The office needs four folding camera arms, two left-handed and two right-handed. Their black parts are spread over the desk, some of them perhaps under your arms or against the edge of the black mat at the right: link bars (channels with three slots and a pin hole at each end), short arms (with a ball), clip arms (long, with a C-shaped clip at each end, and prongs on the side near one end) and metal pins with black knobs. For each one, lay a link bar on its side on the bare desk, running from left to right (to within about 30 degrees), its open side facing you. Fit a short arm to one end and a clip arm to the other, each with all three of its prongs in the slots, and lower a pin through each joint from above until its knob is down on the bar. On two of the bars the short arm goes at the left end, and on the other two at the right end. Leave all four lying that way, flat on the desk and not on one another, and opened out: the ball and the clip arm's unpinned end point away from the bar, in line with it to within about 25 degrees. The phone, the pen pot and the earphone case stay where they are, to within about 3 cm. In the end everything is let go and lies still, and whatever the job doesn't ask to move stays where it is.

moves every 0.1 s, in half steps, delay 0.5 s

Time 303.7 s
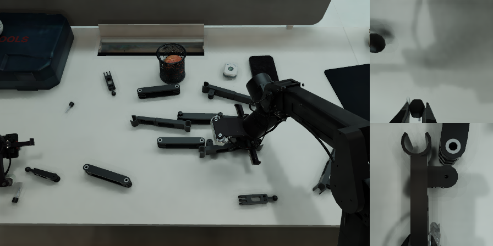C559 R528678338454589494486500599011 L385673337497593537400501491012

R490504502
R492506502
R496506502
R496506502
R492506502
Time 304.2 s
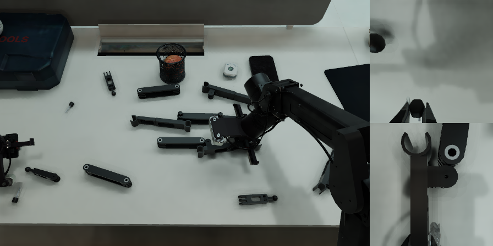C559 R526678338454588494486500599011 L385673337497593537400501491012

R494506502
R496506502
R498504504
R498504502
R498506502
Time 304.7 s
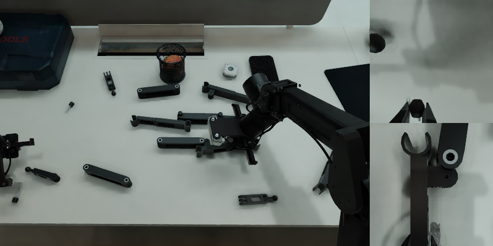C559 R525678338454588494486500599011 L385673337497593537400501491012

R498504500
hold
hold
hold
R494502500
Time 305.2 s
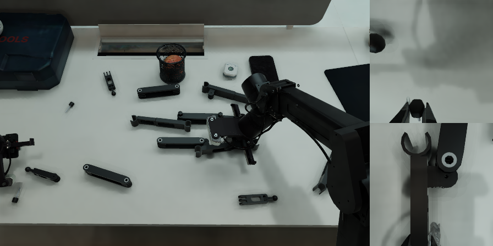C559 R525678338454588494486500599011 L385673337497593537400501491012

R490502498
R486502499
R488502497
R492502498
hold
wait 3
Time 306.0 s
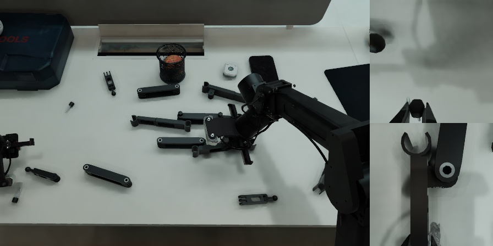C559 R522678339454588494486499599011 L385673337497593537400501491012

hold
hold
hold
hold
hold
hold
hold
R502502498
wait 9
R502500498500500500514 L518492501500516508490
R502500498500500500514 L538486500503532516490
R500498500500500500511 L574476501508566534490
R492490506502500506500 L598470500512590547490
R496480506502500506500 L612468501515604555490
R498470506502500506500 L610470501517604557490
R506452504 L610474501519604561490
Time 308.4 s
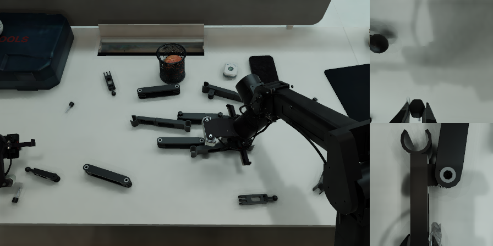C559 R523680337456590493487501599022 L388672337497592538400497500012

R510436504 L612474501523602563490
R510444502 L616476503525600563490
R506460498 L616476505529598565490
R504478498 L616480505533598567490
R500486500 L618482505537596566490
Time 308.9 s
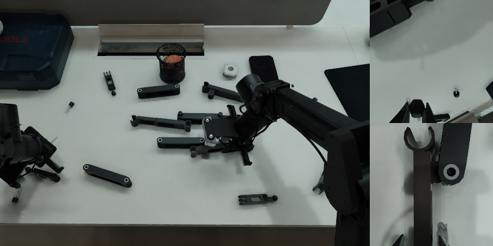C559 R523677338455589493487501599023 L416665336499585552438459567012

R498490500 L622484506541592568490
R496490502 L626484506545590568490
R498490502 L628486506551588568490
R498490502 L630488506557586565490
R498492500 L630490506561582563490
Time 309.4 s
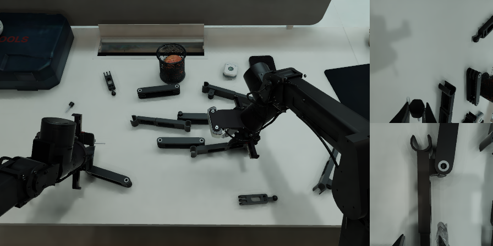C559 R525670338455589494488501599023 L447661335511574567529433569012

R498494500 L632488506565578559490
L630490506567572555490
L630490506568568551490
L594490506556548536490
L562488503539530520490
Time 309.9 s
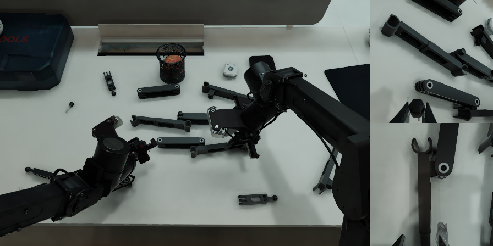C559 R525669338454589494487500599023 L479662334532557575588453498012

L528486505522514507490
L512486503510506502490
L504490504
L502492504
L502492504
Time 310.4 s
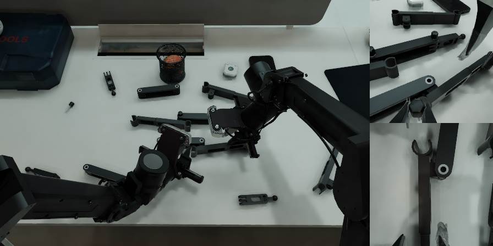C559 R525668338454588494487500599023 L503664333552541575583496445012

L502492504
L502492504
L502494502
L502496502
hold
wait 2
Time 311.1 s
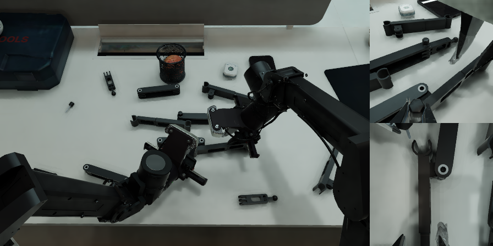C559 R525668338454588494487500599023 L504663333553539575582499442012

hold
R514486493498514496500
R529472487496530492500
R563448471493566484500 L500500502
R590434460491596476500 L502500504
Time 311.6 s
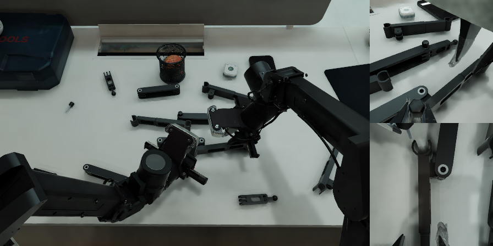C559 R525668338454588494487500599023 L505662334553538575582499442012

R604432457493614480500 L513498519
R606444455493622484500 L522500535
R606462455498626492500 L524504539
R608472455502626496500 L522510535500500502490
R604484459510622502500 L513518521
R598492464514618505500 L504524508
